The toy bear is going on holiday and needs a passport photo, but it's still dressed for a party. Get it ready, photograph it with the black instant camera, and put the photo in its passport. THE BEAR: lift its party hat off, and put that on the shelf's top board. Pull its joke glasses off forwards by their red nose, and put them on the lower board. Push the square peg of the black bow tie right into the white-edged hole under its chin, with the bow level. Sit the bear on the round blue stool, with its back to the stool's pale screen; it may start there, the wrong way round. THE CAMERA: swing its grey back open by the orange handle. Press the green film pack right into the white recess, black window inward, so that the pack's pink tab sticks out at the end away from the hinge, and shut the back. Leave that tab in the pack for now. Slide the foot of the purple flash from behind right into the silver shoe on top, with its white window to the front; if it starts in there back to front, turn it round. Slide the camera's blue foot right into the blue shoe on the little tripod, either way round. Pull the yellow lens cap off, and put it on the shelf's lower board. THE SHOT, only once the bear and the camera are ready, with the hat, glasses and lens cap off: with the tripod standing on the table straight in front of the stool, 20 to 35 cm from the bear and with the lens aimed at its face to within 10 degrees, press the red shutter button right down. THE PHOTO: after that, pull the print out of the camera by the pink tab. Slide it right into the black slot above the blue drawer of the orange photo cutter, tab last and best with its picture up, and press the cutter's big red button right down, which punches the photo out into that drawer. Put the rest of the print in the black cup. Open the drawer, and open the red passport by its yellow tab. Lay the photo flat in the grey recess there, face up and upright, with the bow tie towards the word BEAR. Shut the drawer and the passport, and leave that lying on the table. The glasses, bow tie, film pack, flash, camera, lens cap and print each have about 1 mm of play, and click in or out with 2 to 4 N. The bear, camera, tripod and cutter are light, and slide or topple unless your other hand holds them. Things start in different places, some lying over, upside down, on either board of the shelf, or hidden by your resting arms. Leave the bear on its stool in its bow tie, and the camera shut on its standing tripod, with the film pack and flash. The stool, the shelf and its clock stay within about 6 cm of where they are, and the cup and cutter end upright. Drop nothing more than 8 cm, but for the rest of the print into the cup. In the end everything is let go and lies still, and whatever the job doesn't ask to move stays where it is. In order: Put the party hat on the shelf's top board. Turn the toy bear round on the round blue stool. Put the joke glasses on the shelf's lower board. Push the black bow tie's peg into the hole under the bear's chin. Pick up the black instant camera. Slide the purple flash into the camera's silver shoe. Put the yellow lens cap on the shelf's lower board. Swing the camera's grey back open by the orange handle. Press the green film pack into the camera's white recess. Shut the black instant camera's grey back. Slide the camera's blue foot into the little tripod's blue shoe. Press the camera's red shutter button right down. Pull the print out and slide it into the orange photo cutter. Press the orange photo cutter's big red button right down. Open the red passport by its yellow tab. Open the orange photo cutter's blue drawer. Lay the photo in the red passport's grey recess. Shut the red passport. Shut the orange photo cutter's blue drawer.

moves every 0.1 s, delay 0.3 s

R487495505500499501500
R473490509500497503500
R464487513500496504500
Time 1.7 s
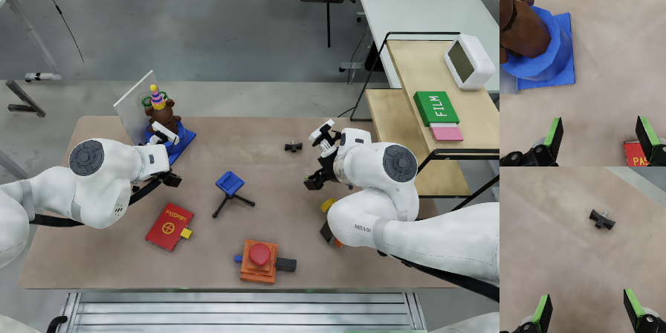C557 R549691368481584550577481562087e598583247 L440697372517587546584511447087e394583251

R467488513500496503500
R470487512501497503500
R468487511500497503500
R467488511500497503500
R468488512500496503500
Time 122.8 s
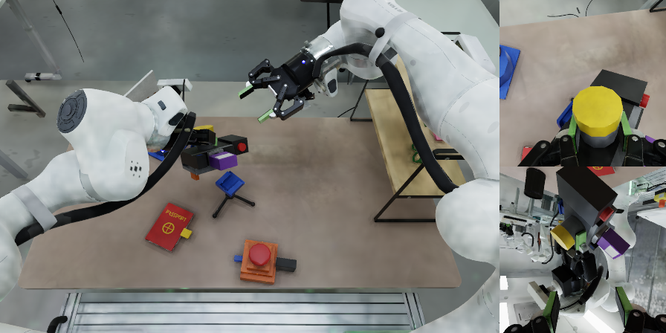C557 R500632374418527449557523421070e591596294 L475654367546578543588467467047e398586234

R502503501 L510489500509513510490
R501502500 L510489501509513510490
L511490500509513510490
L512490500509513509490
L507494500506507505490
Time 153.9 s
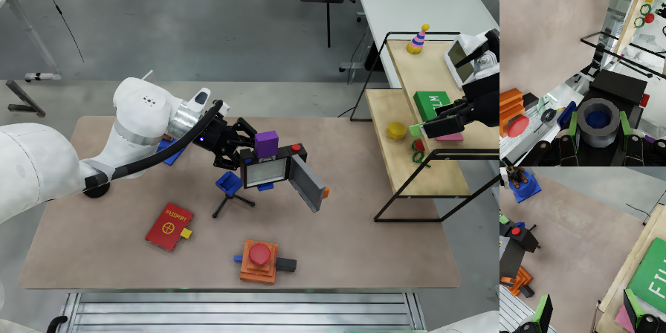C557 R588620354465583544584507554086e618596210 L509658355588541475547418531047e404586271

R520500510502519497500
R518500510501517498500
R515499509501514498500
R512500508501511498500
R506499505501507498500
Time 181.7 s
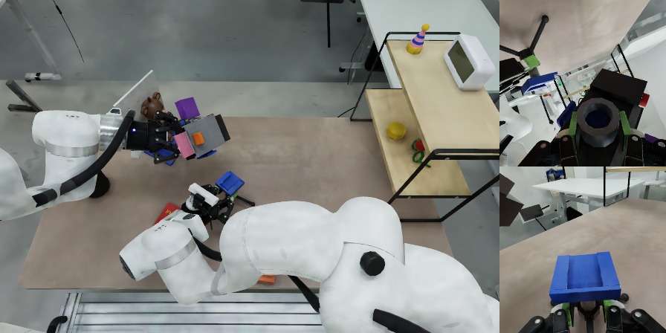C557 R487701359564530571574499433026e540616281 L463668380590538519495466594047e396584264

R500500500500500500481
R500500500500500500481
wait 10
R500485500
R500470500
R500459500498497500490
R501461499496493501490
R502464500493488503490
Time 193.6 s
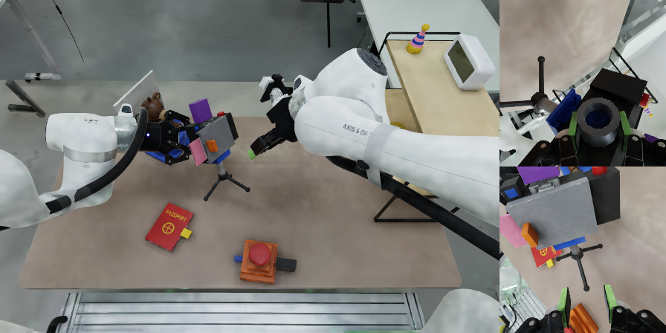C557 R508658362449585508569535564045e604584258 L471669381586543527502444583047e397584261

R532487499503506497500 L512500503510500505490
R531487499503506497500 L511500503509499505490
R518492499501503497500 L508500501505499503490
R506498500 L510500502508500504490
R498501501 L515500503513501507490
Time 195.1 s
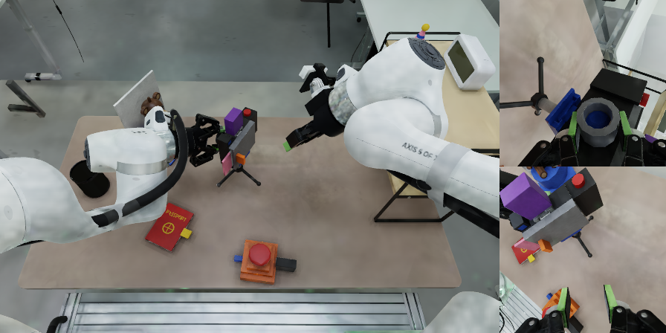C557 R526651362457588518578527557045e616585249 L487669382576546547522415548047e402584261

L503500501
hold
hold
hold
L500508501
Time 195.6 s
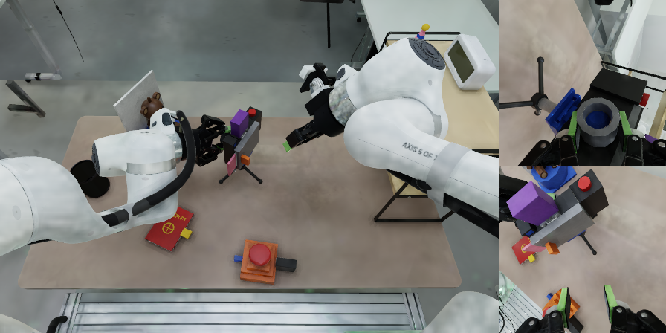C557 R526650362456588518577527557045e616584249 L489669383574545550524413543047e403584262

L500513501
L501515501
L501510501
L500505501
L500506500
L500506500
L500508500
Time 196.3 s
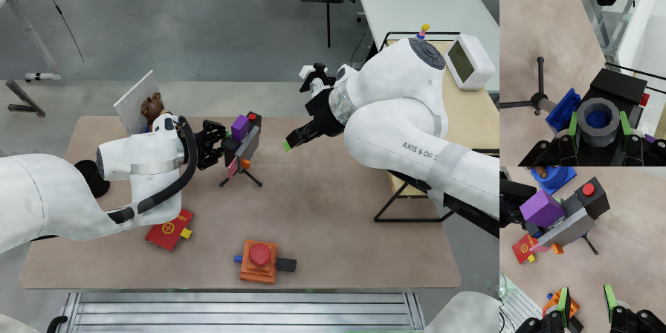C557 R526650362456588518577527557045e616584249 L489675383574546550524413544047e404585265

L500508500
L500505500
hold
hold
hold
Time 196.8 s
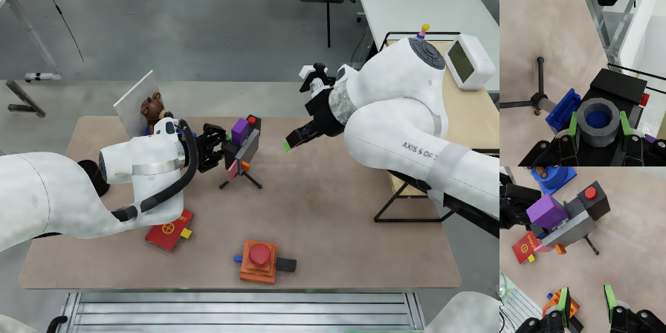C557 R526650362456588518577527557045e616584249 L489678383574546550524413544047e404585266

hold
R495497514497504499460 L500500500
R491495528493507497460 L500501500
R487494538491508496460
R491496524494504497468
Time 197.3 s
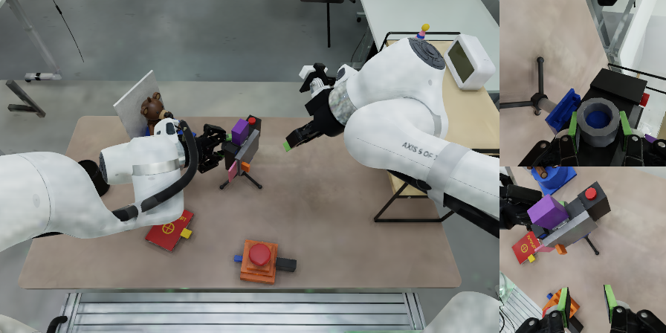C557 R526650363457588517579528555042e613584251 L489678383574545550524413543047e405585266

R491496520495504498477
R488497522493506498487
R481498533491507496500
R485500522495504497500
R486501517495503497500
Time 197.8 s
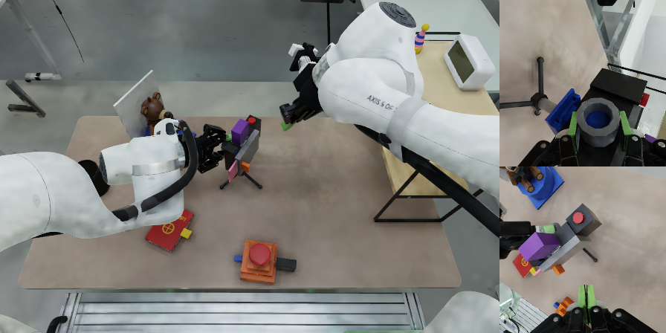C557 R521648377463592510586530542000e598584263 L489678383574545550524413543047e405585266

R485503517493504497500
R477507524492504495500
R481506519496503496500
R488502509497502498500
R492501504496502499500
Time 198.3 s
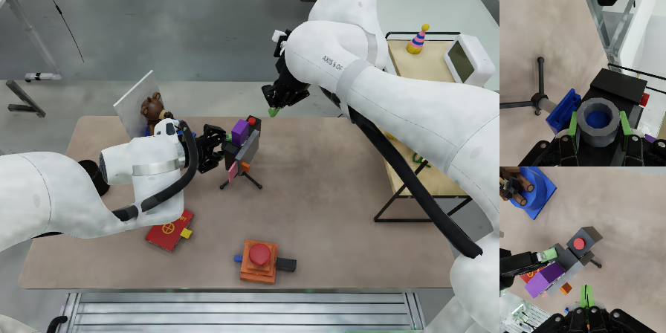C557 R511652389469595501590529532000e581589276 L489678383574545550524413543047e405585266

R488508507496501498500
R487509508498501497500
R492503504498501498500
R495500502
R495502504499501499500
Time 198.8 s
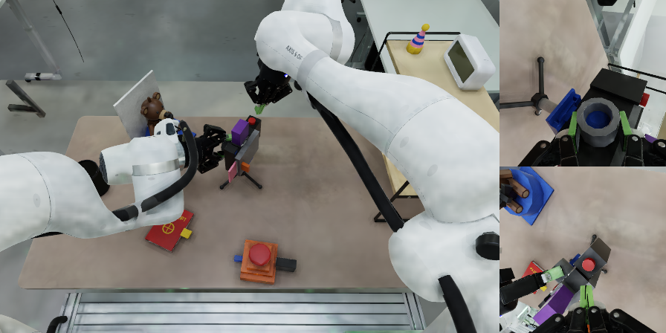C557 R505656393473596496592527529000e571596286 L489678383574545550524413543047e405585266

R494504504499501499500
R494502503498501499500
R495502503
R498500503
R499499501
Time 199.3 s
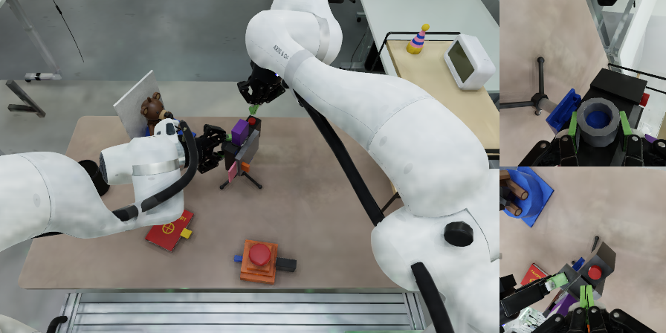C557 R502657394474596493592527527000e568600289 L489678383574545550524413543047e405585266

hold
hold
hold
hold
hold
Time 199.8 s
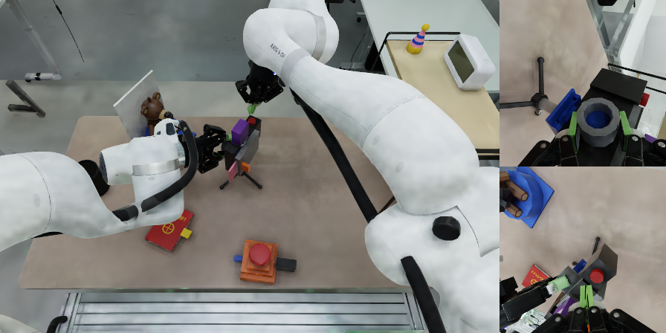C557 R501657395474596493593527527000e567601291 L489678383574545550524413543047e405585266

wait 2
R501510500
R500517500
R500519501
R499514500
R500509500
R500508500
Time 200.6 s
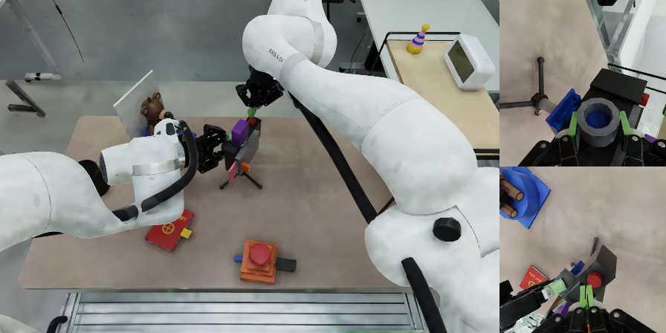C557 R501663395475596493593526526000e566601290 L489678383574545550524413543047e405585266

R500507501
R500507501
R500505501
R500507500
R500509500
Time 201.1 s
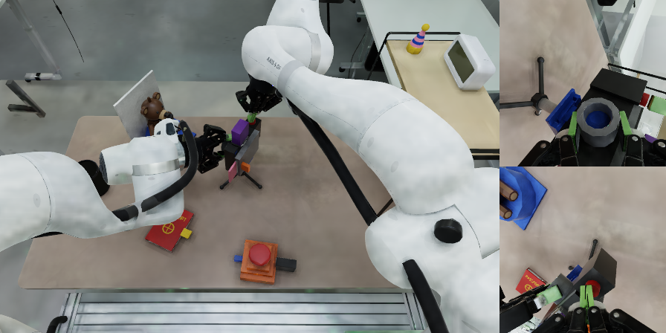C557 R501666395474596493593527526000e566601290 L489678383574545550524413543047e405585266

R500508500
R500505500
R500505500
R500505500
R500505500
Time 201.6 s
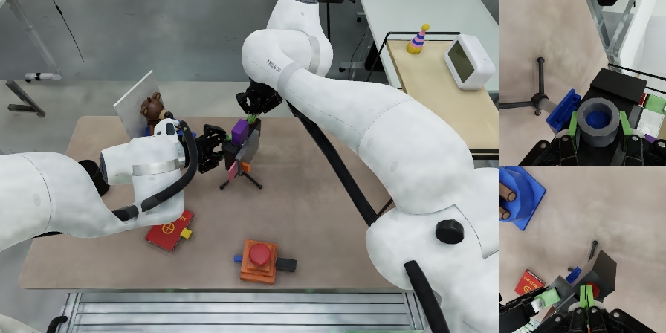C557 R501667395474596493593527526000e566601290 L489678383574545550524413543047e405585266

R500505500
R500505500
R500505500
R500505500
R500505500
R500505500
R500505500
R500505500
R500505500
R500490500500500499540 L500500500500500500531
R500475500500500499540 L500500500500500500531
R500477500500500499540 L500500500500500500531
R499476496500504499540 L499502499500500500524
R496474493501507498535 L499503499499500500516
R496475492502505498527 L499502500500500500507
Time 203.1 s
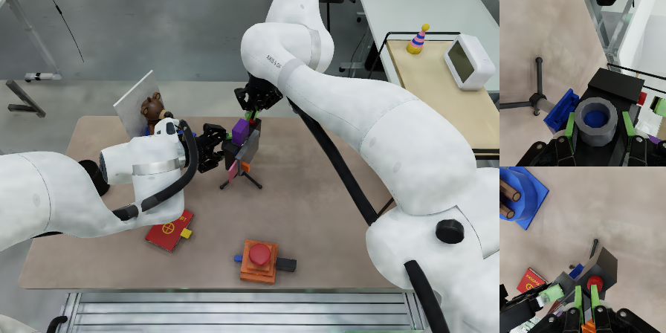C557 R501660395475597493593526526021e567600289 L489677383574545550524413543062e405585266

R496476488503508496518
R495481486504513495509
R491481486504510496500
R493484483503511496500 L489494492
R496491486504515495500 L478487485
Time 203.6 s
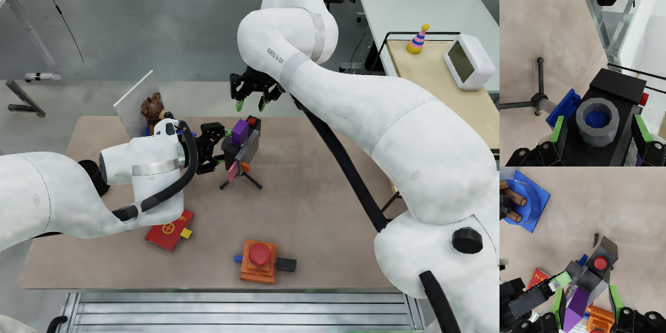C557 R498650390480598500597520512057e568597285 L489678383574545550524413543078e404585265

R494492487504509496500 L482487486
R493493484504510496500 L489492485501504498500
R498500488503515495500 L493498486503506496500
R490502478505516494500 L491500482507510493500
R487502475506517494500 L495500480509512492500
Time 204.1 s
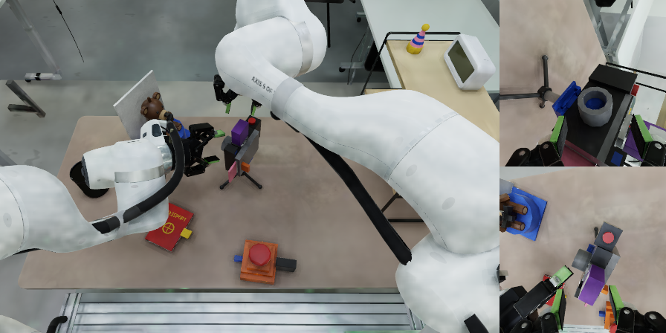C557 R495644383488599509599512494057e569593276 L483674378575544549524412542078e400584258

R493511480506517494500 L500505482509513491500
R492518481506517494500 L499505485509513491500
R491521481505515495500 L499504485508512492500
R493518485504512496500 L499504487506510494500
R496515490503509497500 L501502490505508495500
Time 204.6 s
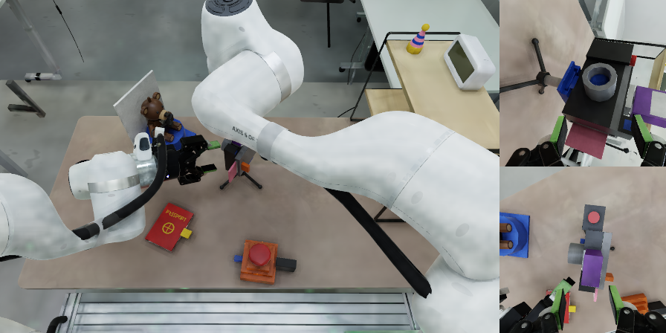C557 R489649371505598519593503464057e569591271 L481675369589525537517404524078e398584258

R497509495502506498500 L501502494503506497500
R498503498501503499500 L499503492504507496500
L500502489506508495500
R501498502 L499504489506508494500
L499504494503505497500
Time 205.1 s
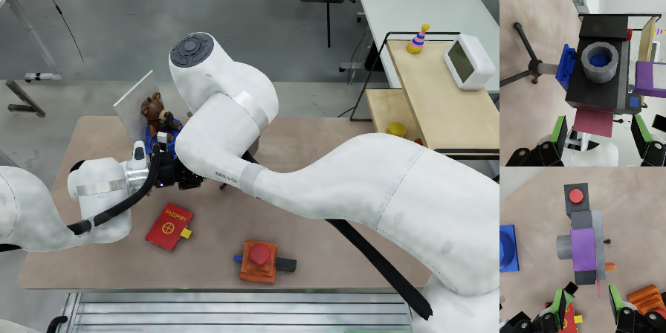C557 R487657366513597522587499451057e567591269 L481676364596514525511401513078e398584264

L500501495502505498500
L500500494503505498500
L500503492504506496500
L499504493504506496500
L500503494503506497500
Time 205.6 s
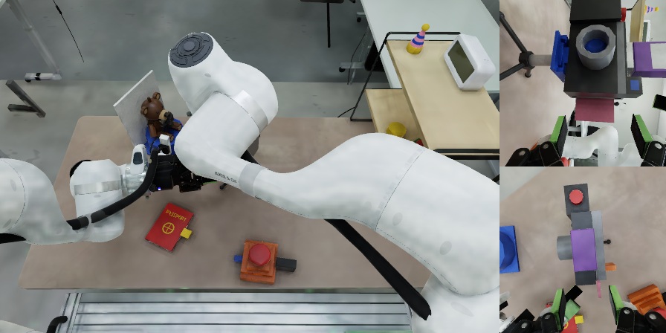C557 R487656366513597522587499451057e567591269 L481676360599505515504400505078e399586270

L499501497501503499500
hold
hold
hold
R500508502 L509500501
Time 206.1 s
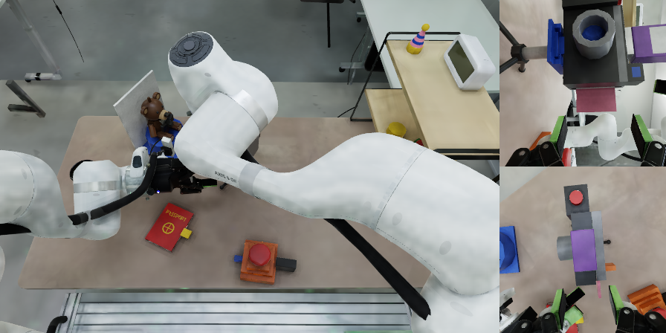C557 R487656366513597522587499451057e567591269 L480677357600500509500400501078e399587275

R501515503 L516501502501501500500
R500515503 L515501502
R500511502501500501500 L511502503
R500508501 L509501502
R502510501 L512500502
R501507501 L508501502
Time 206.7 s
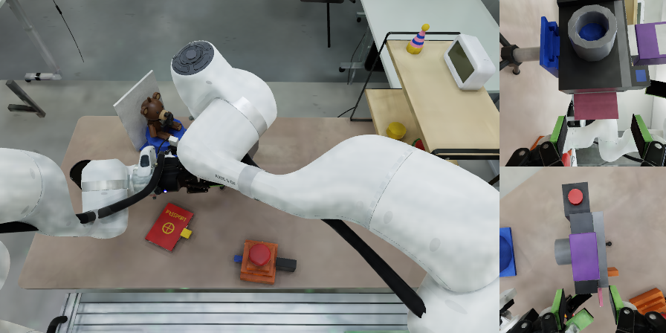C557 R487661367513597522587499451057e567592269 L485678358600500508500400500078e401587276

R501504501 L505501502
R500505501 L506501502
R501508502 L508501502
R501508502 L509501502
R500506501 L506501501
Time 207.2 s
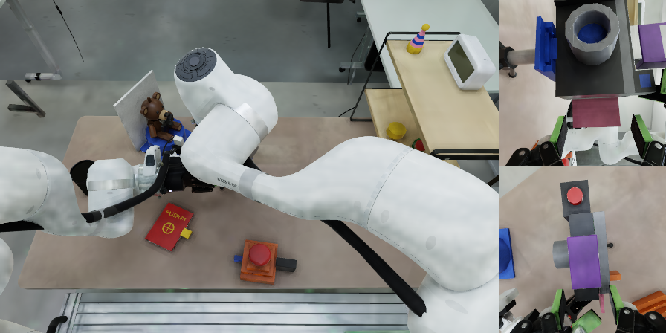C557 R488665368513597522587500451057e567592269 L489677358600500508500400500078e401587276

R499502500 L504501501
L502501501
hold
hold
hold
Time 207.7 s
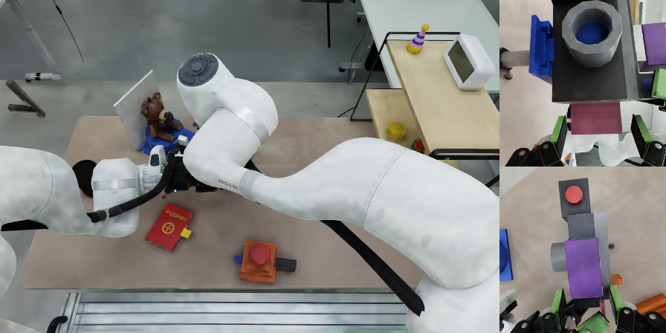C557 R488667368513597522587500451057e566592270 L491677358600500508500400500078e402588277

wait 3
R500501500500500500460 L500501500500500500460
R500501500500500500460 L500501500500500500460
R500500500500500500460 L500500500500500500460
R500500500500500500460 L500499500500500500460
R501501500500500500465 L500499500500500500460
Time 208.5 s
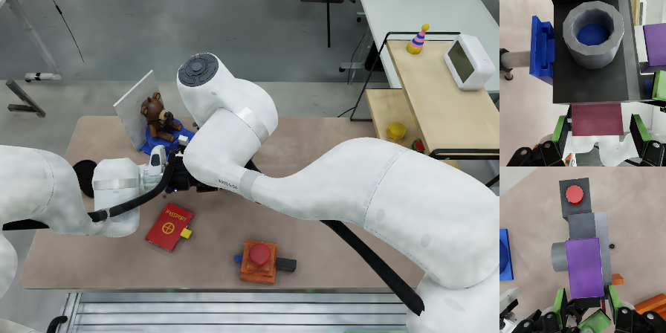C557 R488667369513597522587500451044e567592270 L491678358600500508500400500066e402588277

R501501500500500500469 L500500500500500500460
R501501500500500500469 L500500500500500500460
R501501500500500500469
hold
hold
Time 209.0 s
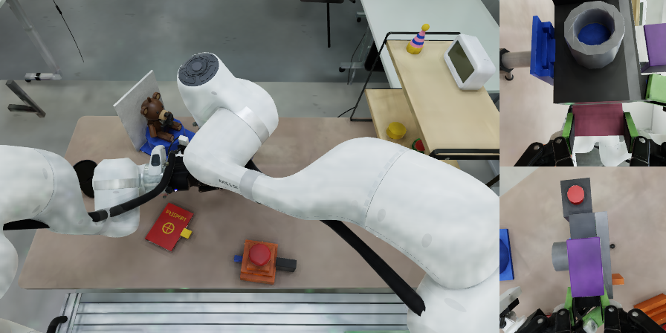C557 R488667369512597523587500451031e567592270 L491678358600500508500400500058e402587276

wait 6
L497500495
L494500490
L490500483
L488500480
L485500475
L483500471
L488500479
L490500482
L491500484
